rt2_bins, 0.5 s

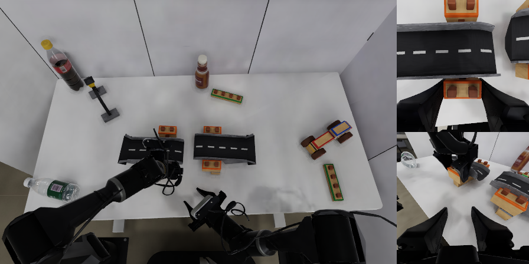R 152 25 49, 64 61 -47, 69 -72 1, 51. L 245 124 64, 32 -3 -95, -9 -100 0, 63. Camera 2 13 852, 43 -1 -90, -2 -100 0

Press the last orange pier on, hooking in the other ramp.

0 128 128 128 128 128 128 126 136 126 129 128 128 128 125
